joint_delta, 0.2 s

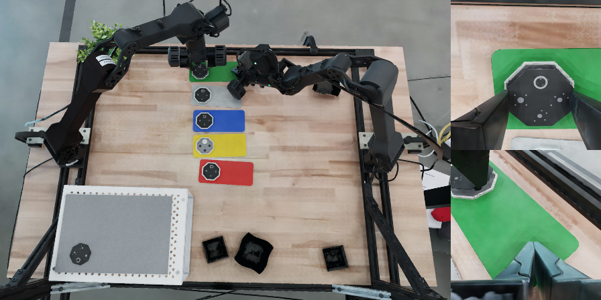R joints -35 124 61 25 0 0, 299 -31 12, 46 65 -61, 82 -57 0, 0. L joints 39 144 124 -71 0 -53, 301 85 24, 0 -1 -100, 4 -100 1, 47. Camera -216 -15 938, 25 1 -97, 2 -100 -1

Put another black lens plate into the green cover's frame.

R500499506483498498500 L500507498505501498496
